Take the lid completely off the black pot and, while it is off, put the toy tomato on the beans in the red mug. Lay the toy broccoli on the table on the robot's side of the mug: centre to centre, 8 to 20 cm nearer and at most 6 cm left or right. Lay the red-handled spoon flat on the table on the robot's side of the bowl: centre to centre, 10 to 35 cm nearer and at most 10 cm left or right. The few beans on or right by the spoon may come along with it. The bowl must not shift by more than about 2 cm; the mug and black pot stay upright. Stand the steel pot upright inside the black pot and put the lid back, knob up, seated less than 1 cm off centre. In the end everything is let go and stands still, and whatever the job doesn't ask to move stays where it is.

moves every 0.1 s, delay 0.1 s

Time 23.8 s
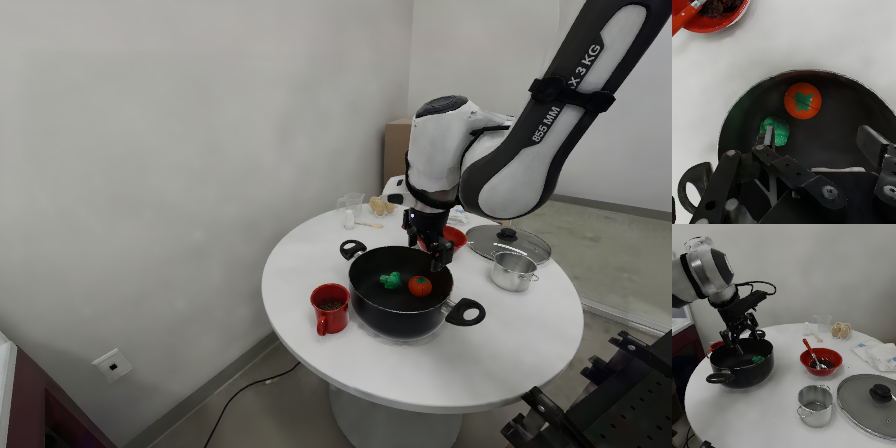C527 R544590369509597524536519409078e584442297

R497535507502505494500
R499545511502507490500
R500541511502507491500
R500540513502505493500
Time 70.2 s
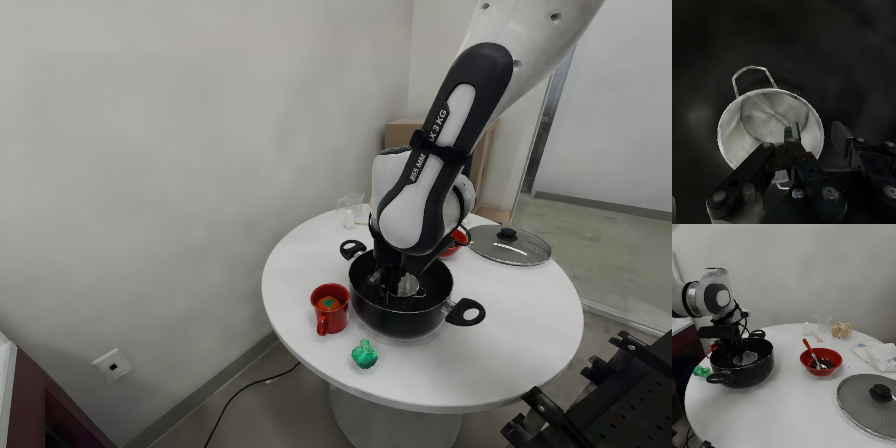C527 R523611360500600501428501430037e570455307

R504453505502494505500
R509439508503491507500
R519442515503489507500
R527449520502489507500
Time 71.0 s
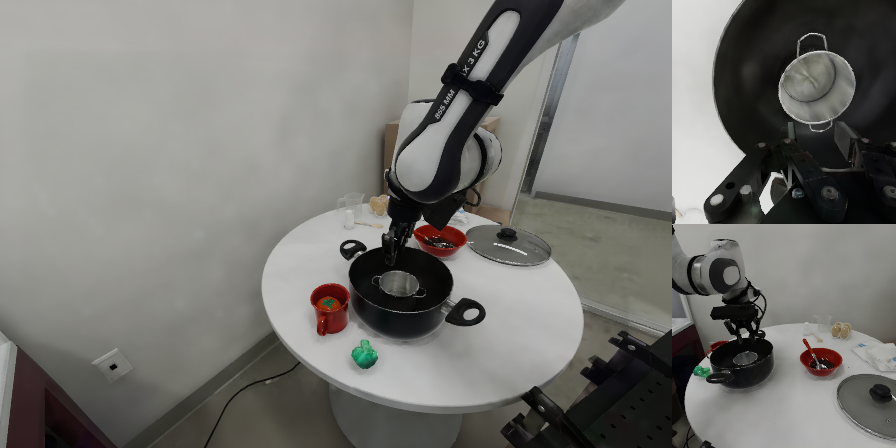C527 R528592373490599507437499422041e584446304

R517491523502491506500
R515494528502491507500
R513497532503491507500
R515500537503490508500
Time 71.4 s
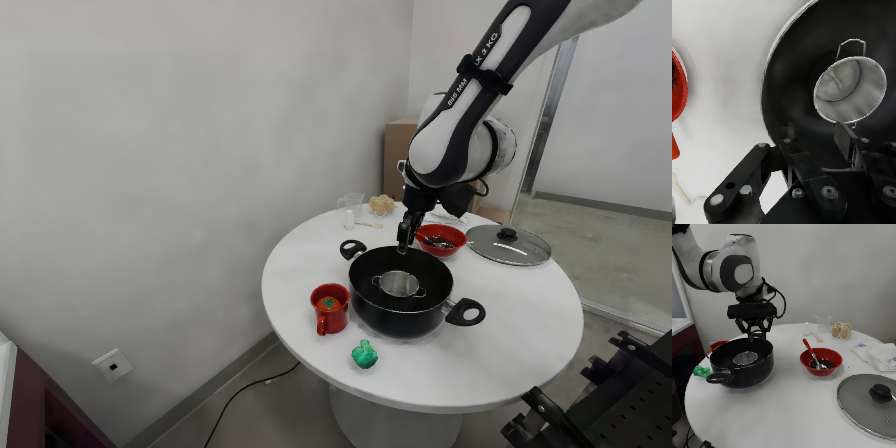C527 R537589382484598508444498417041e591447307

R511501531503492507500
R512502534503492508500
R512502536503491509500
R514501541504490509500
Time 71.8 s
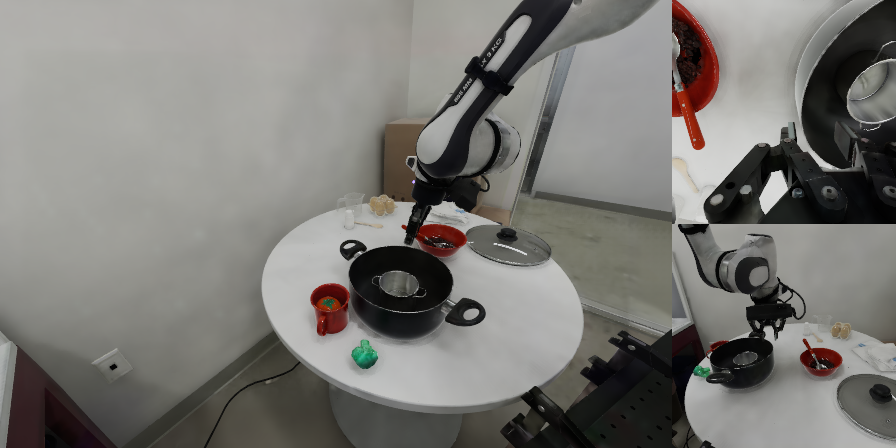C527 R543590392479597509451498413041e597450312

R511501534503492508500
R512501535503492508500
R511501535502491508500
R512500539502489509500
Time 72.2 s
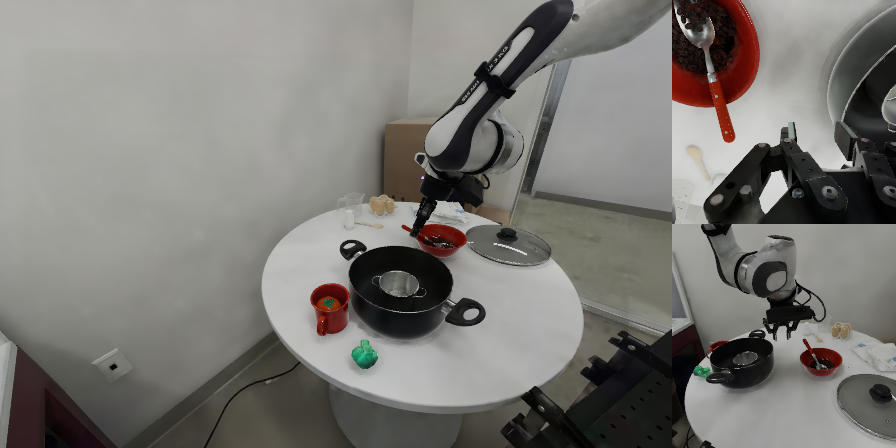C527 R549591402473596512457499410041e605455317

R509499532502491508500
R511499535502491508500
R510499534502491509500
R509499534502491509500
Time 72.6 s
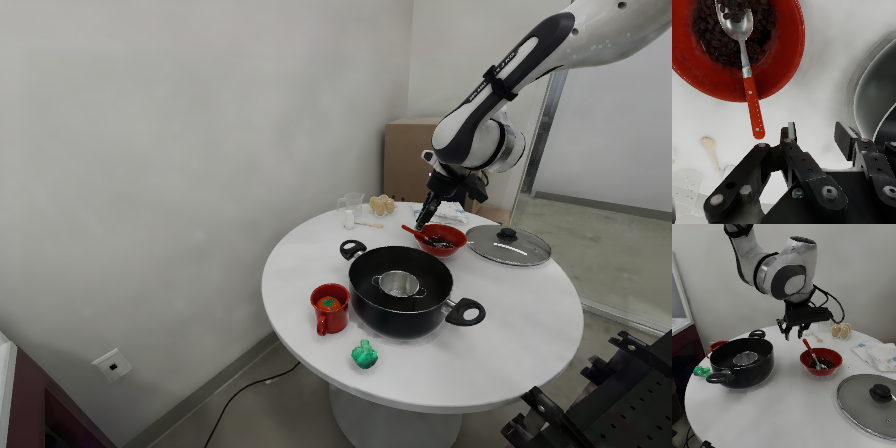C527 R554591412468594512464500407041e611460321

R509498532502491508500
R504498523501493507500
R501497519501494506500
R499496516501494506500
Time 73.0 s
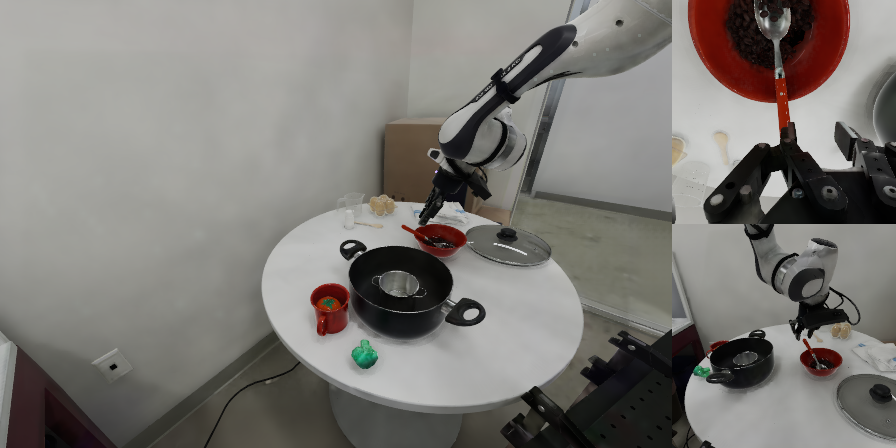C527 R559592421463592512469500405041e617466325

R499495514501495506500
R500495513501495505500
R500495511501495505500
R499495510501495505500
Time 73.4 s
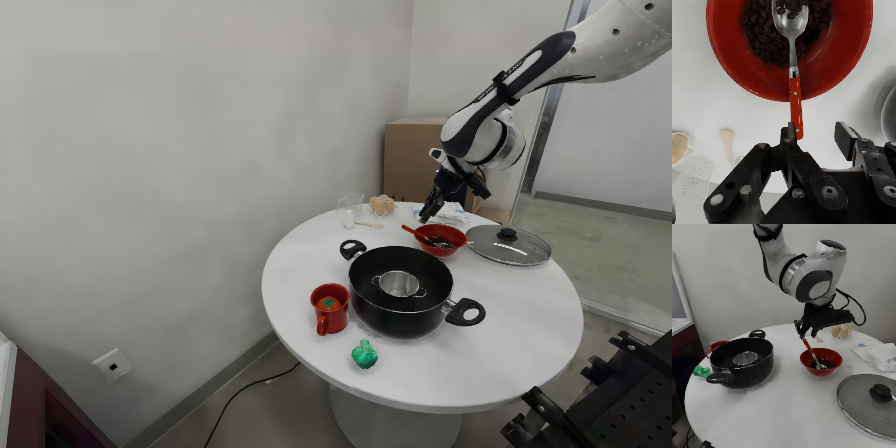C527 R560593425460591512472500404041e619469326

R499494510501495505500
R499494510501496505500
R499494508500496504500
R497494505500496504500
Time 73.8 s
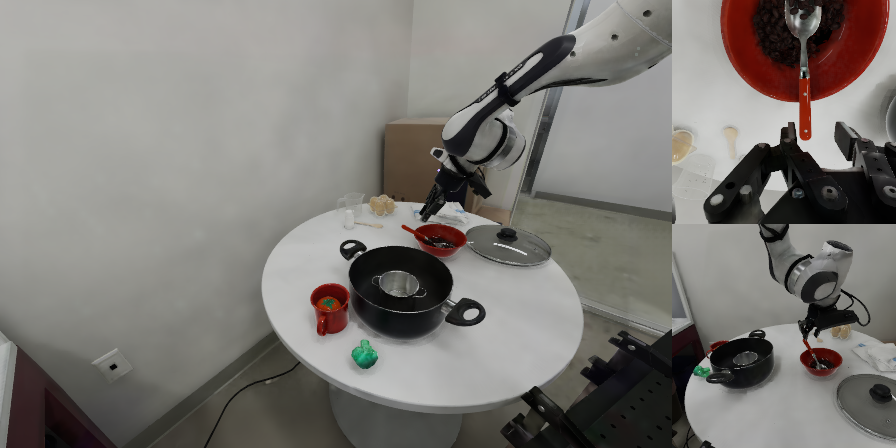C527 R561593427459590512474501404041e620471327

R496494503500497504500
R495494501500497503500
R495493500500497503500
R496493500500497503500
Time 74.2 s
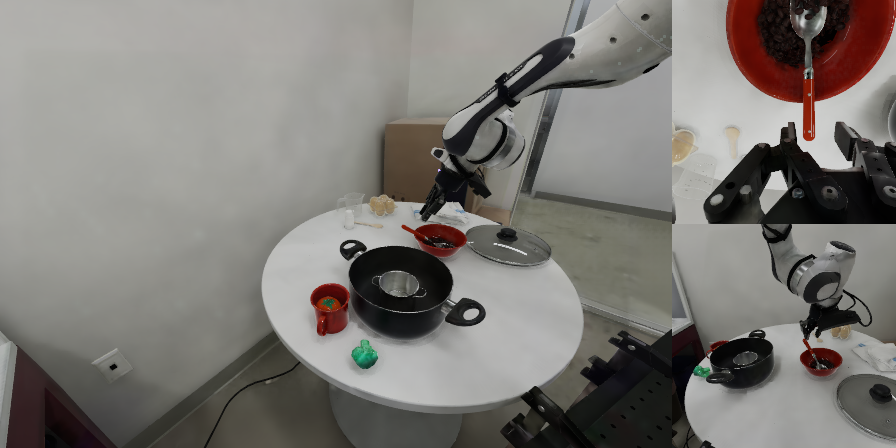C527 R561593428458590511474500403041e620472328

R497493501500498503500
R498496501
hold
hold
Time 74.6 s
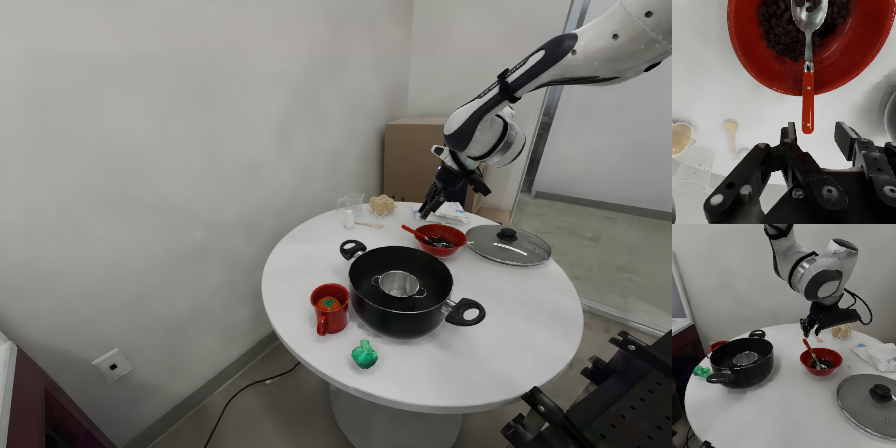C527 R561591429456589510476500403041e621472327

hold
hold
hold
hold
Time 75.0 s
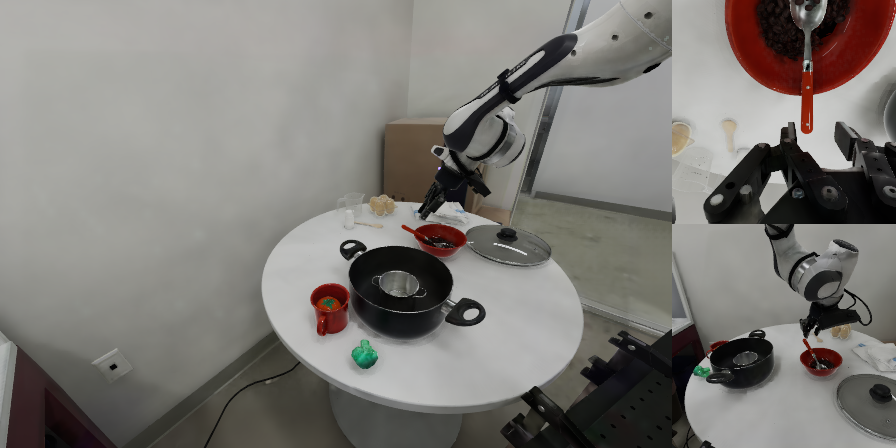C527 R560591428455589510477499403041e621473328

hold
R495511501
R490520502
R487527503
R489523504
R491522507
R493520508503501498500
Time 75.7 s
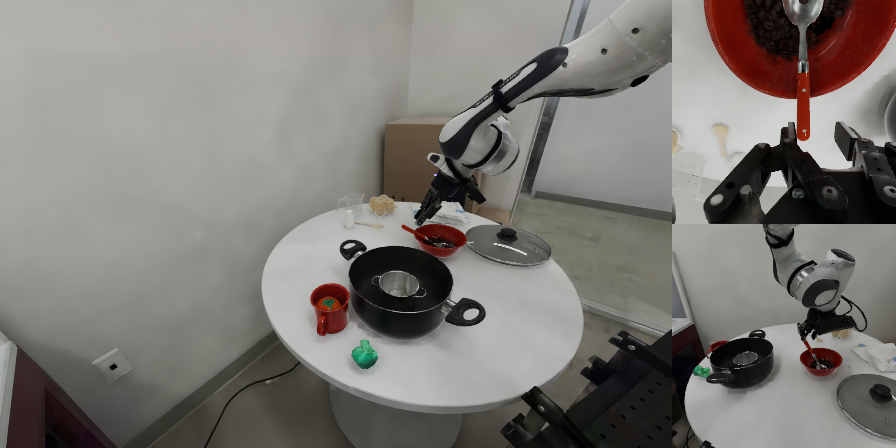C527 R557596427454588508477497403041e621476329

R495518508503500497500
R496517507503500497500
R497515507503500497500
R497514507503500497500
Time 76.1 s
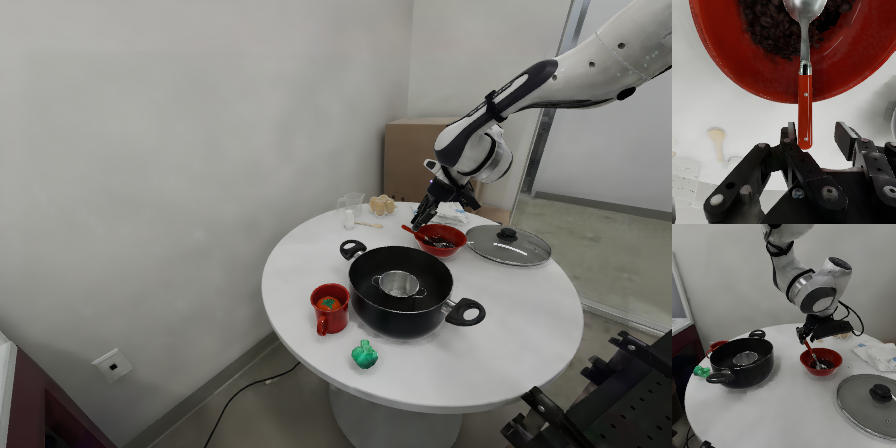C527 R555601428453588508477497403041e619480331

R498513507503500497500
R498513507503500497500
R499512507503500497500
R500509506503500497500
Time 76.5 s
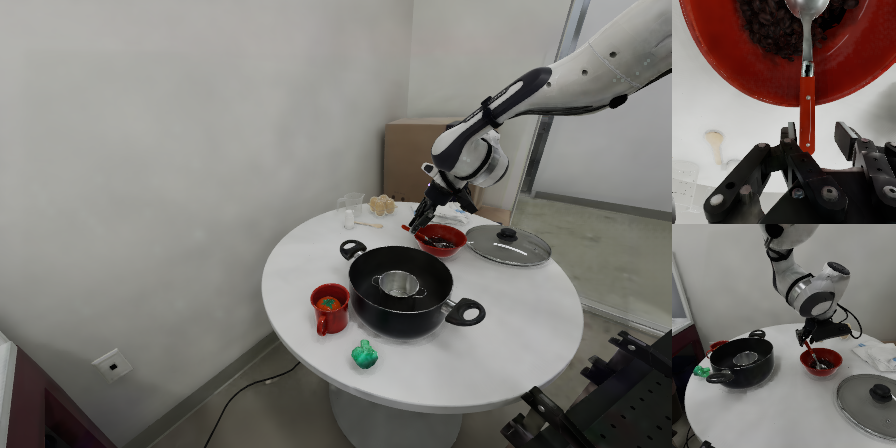C527 R553604428453588508477497403041e619482332

R501507506503500497500
R502505505503500496500
R502504505503500496500
R502504505502500496500
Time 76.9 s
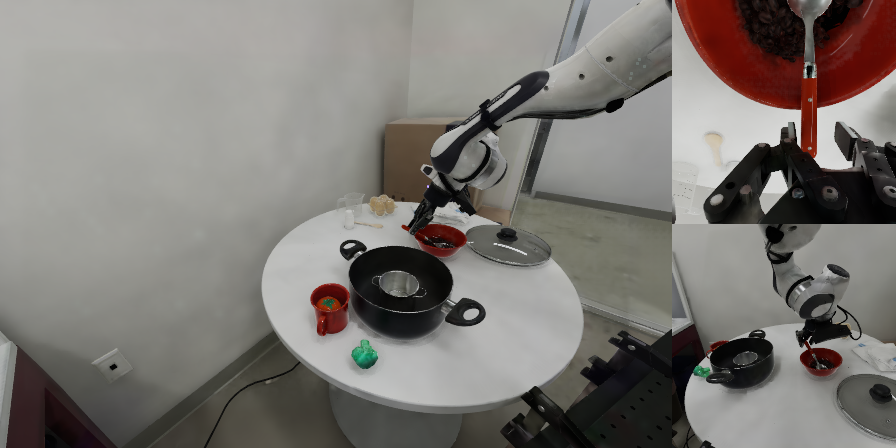C527 R553605428453588509477497403041e618483333

R501503503502500497500
R501502502
hold
hold
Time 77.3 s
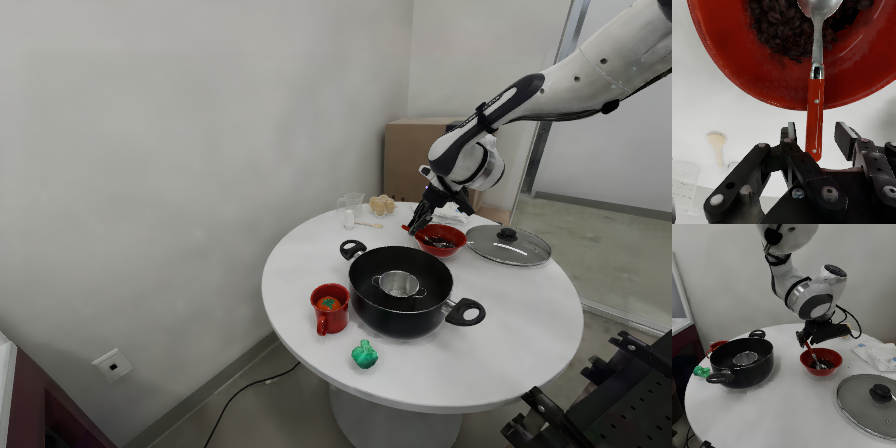C527 R553606429455589510478500403041e617484333

hold
hold
hold
hold
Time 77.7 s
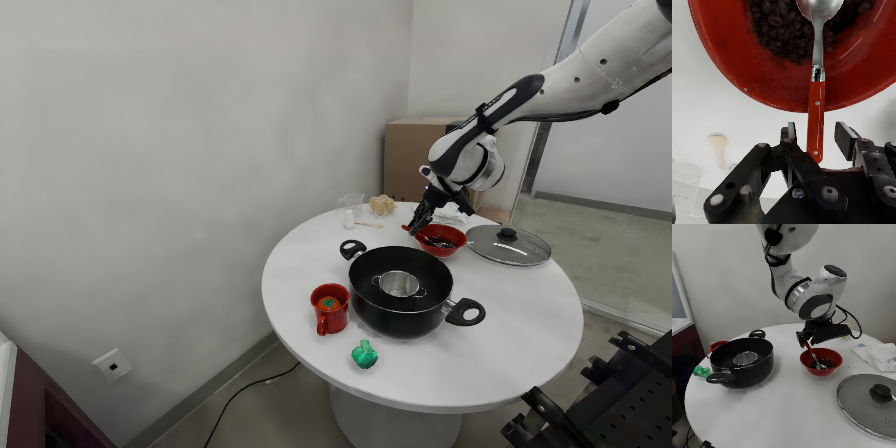C527 R553606430456589511477500403041e617484333

R500499499500500500460
R500499499500500500460
R500499499500500500463
R500499499500500500473
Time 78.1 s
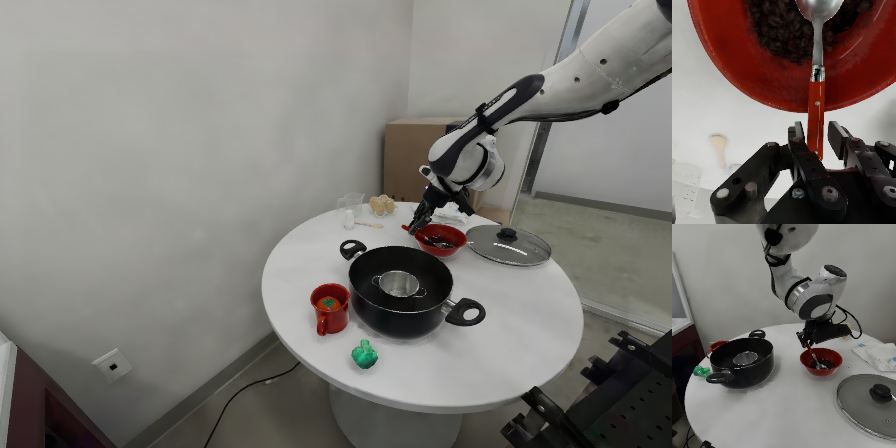C527 R553606430456589511477500403023e617484333

R500499499500500500482
R500499499500500500484
R500499499500500500484
R500499499500500500484
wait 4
R500495499498500495490
R499490499497500491490
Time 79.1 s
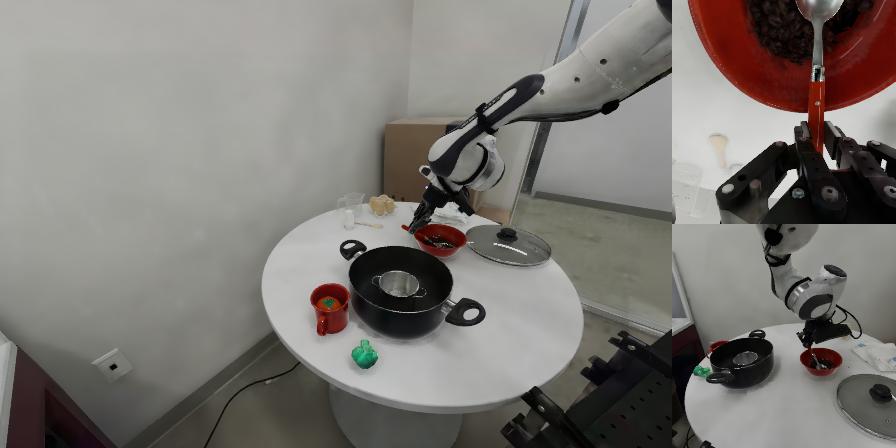C527 R553606430456589511476500403016e616483333

R499486497495500483490
R500483496493499477490
R501481495493499474490
R502479496493500472490
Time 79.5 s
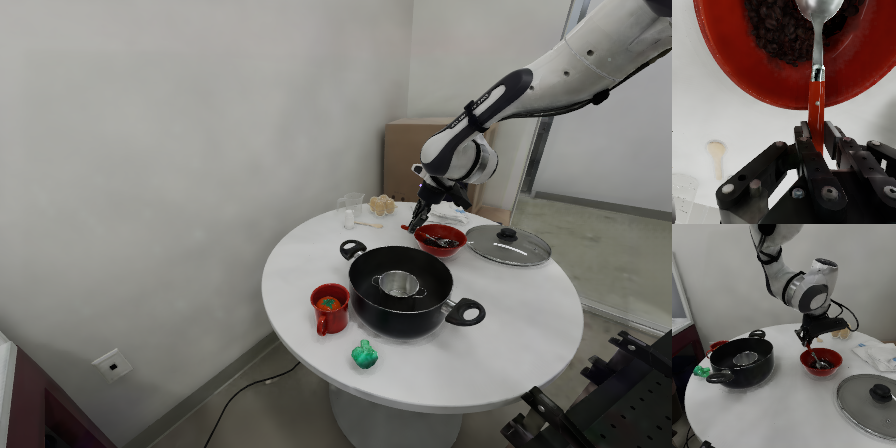C527 R553604429469595508476500403016e608479332

R506482493493500473490
R509485490492500473490
R515492479494500481490
R520497469496501488490
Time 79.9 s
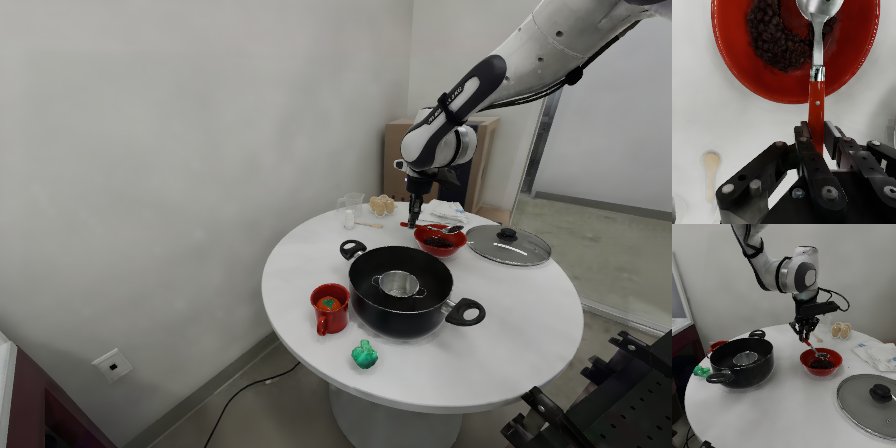C527 R553599426495600502477501403016e595474329

R519499471497501494490
R524504464497500497490
R523507460
R523510454
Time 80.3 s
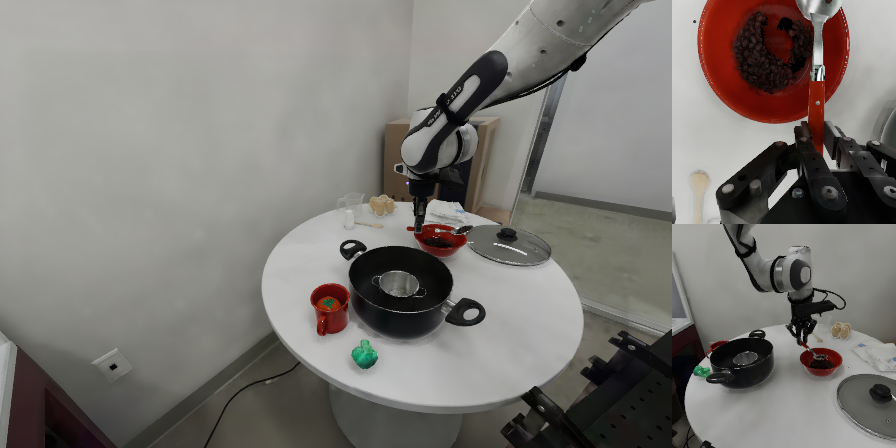C527 R557600419502600500476500403016e593470327

R519508461
R519507459
R520507458
R522509454
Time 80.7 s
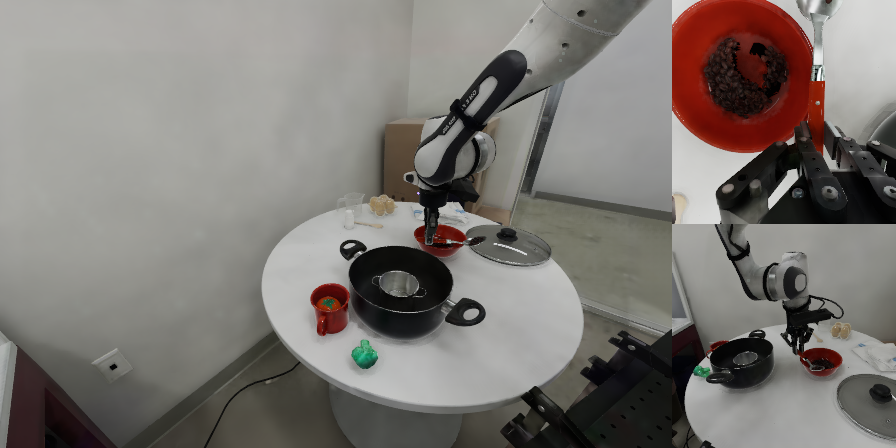C527 R562604410502600499477500403016e595466325

R518506462
R518508461
R519509461
R519511460
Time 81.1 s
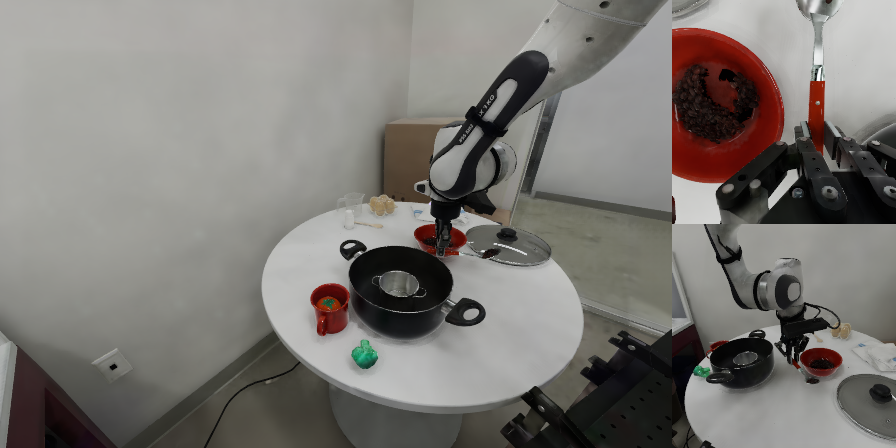C527 R568608398502600499477500403016e597462322

R516508468
R513511475
R510512482
R508514486
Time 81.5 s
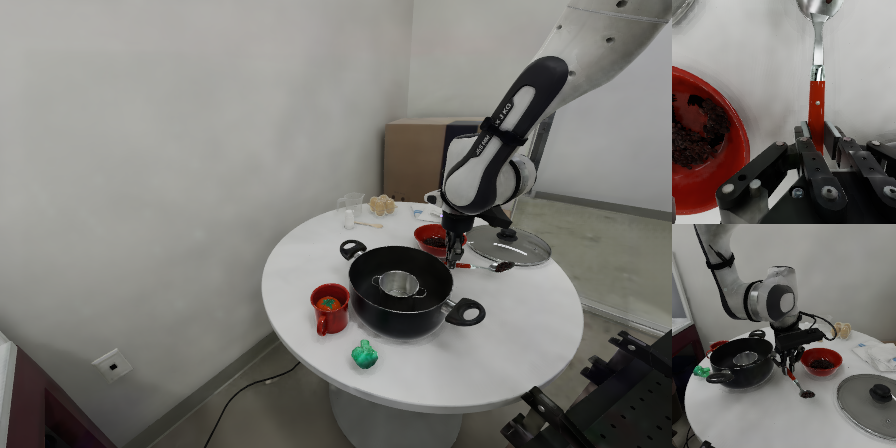C527 R572613389502600499477499403016e598460321

R507514488
R505514491
R503515495
R501515498
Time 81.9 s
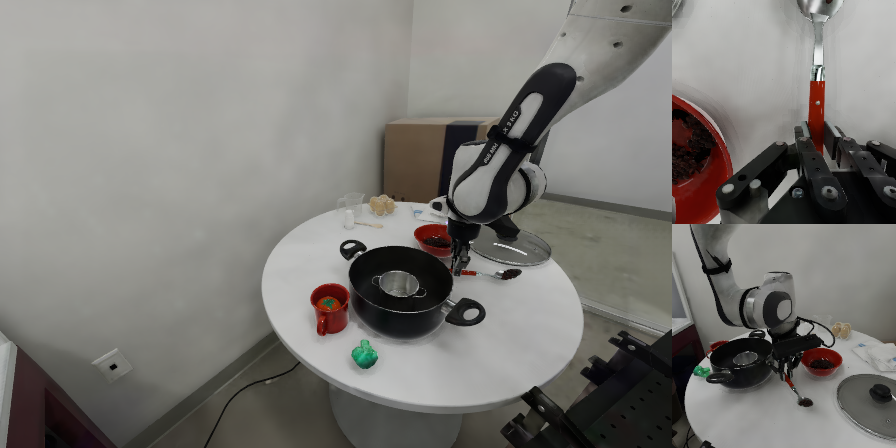C527 R574616385502600499477500403016e598460321

R500516500
R500516501
R500516502
R499514503
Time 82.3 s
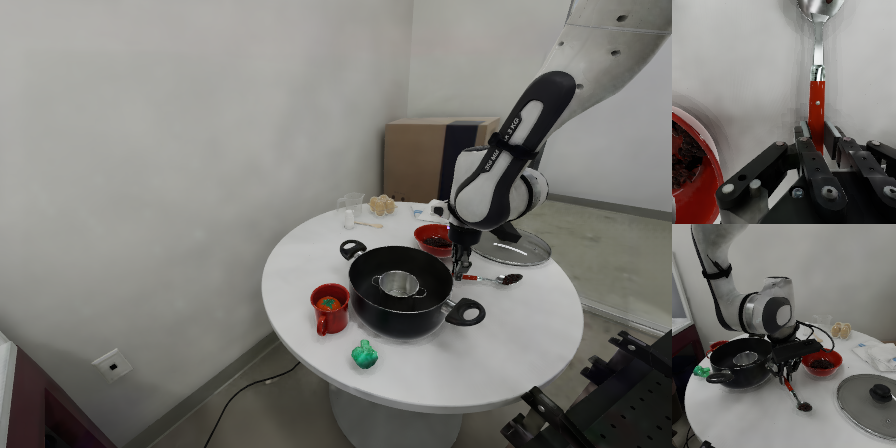C527 R575619384502600499476499403016e598462322

R499511504
R499508505
R499506506
R499506506
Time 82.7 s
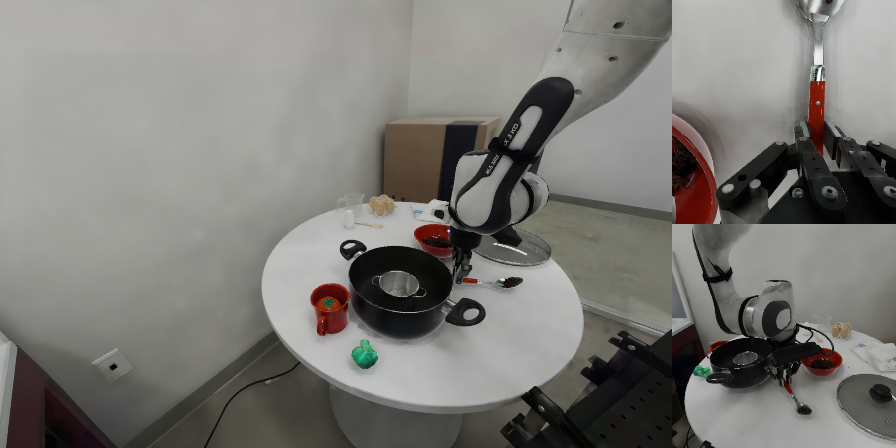C527 R575620383501600499476499403016e598463323

R498506505
R498505503
R499503502
hold
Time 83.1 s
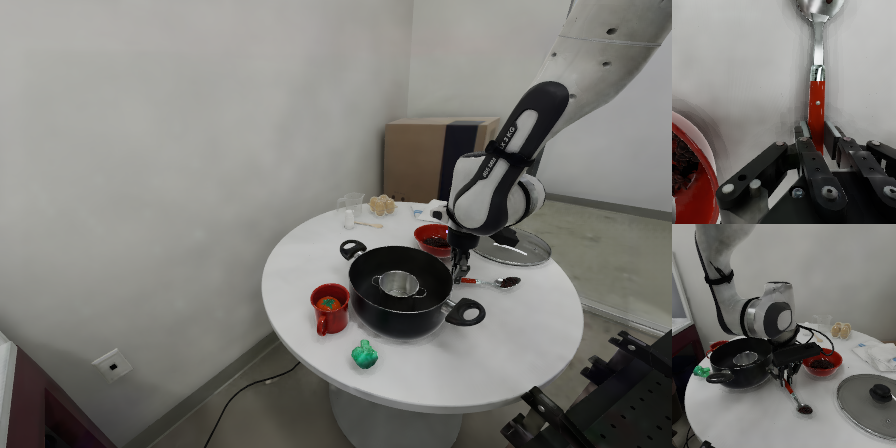C527 R574622385502600499477500403016e597464324

hold
hold
hold
hold
hold
R500499498
R500499498
R500499498
R500499498
R500499498
R500499498
R500499498
R500499498
R501499498
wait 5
R500498500500500500530
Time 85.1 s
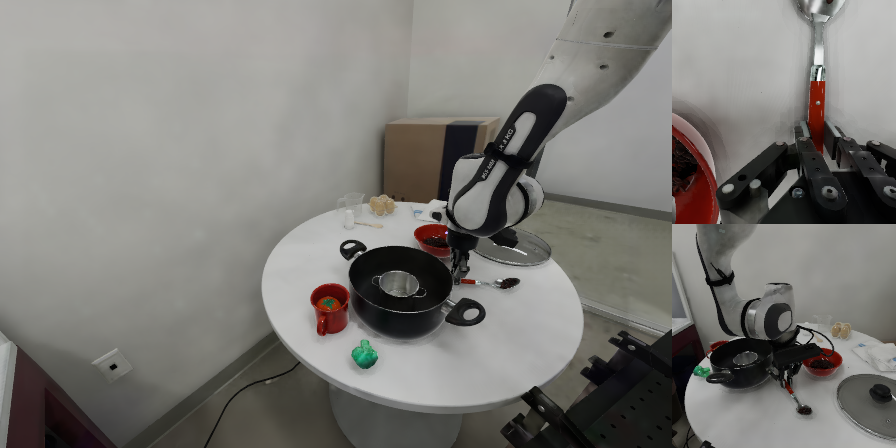C527 R574622385502600499477500403016e597465324

R500497500500500500530
R500497500500500500529
R500497500500500500520
R504488502500502500511
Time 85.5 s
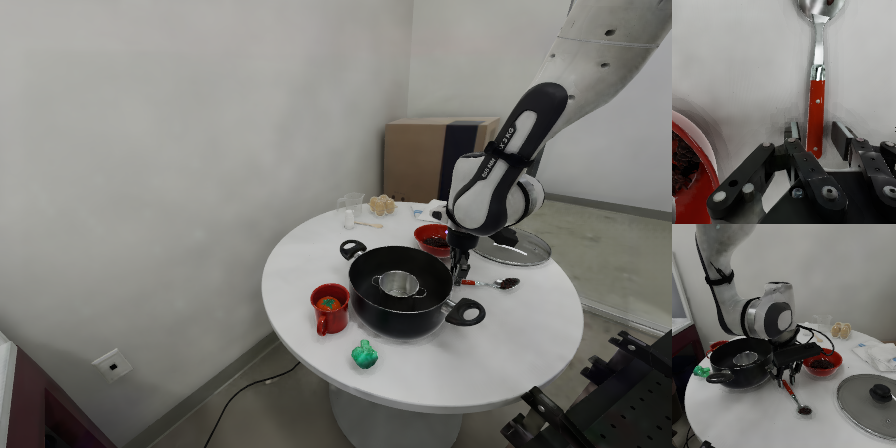C527 R574621385502600499477500403039e597464324

R507478505500503500500
R518473512500507500500
R527471517500511500500
R528476517499512501500
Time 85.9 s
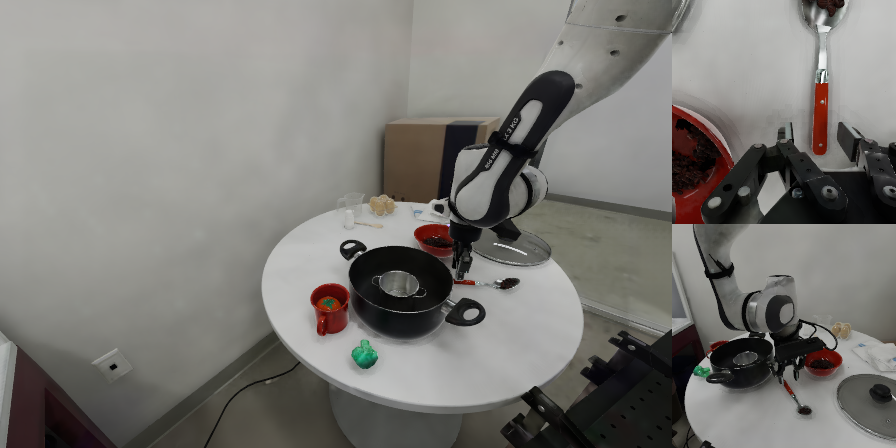C527 R577616387503600500474501404046e598461322

R530482519499513502500
R530487522499513502500
R532490527499514503500
R522495522499510503500
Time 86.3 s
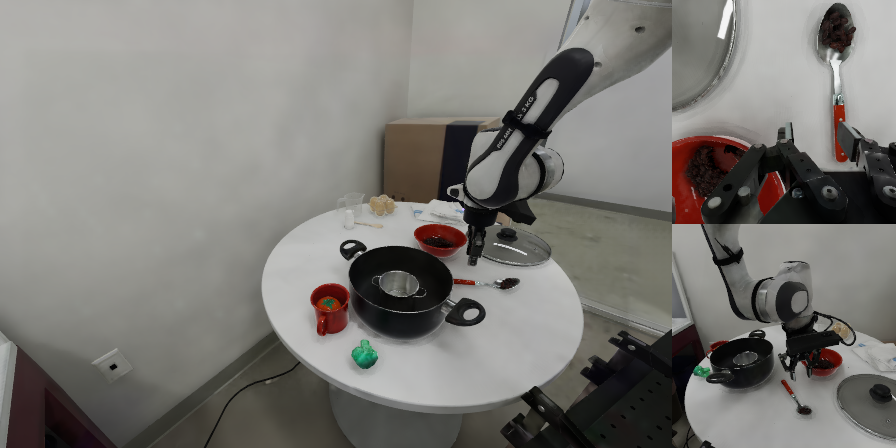C527 R588609393504600501462502408046e603457319

R522495524499511503500
R523495525499511503500
R527494529499513503500
R521497525499510502500
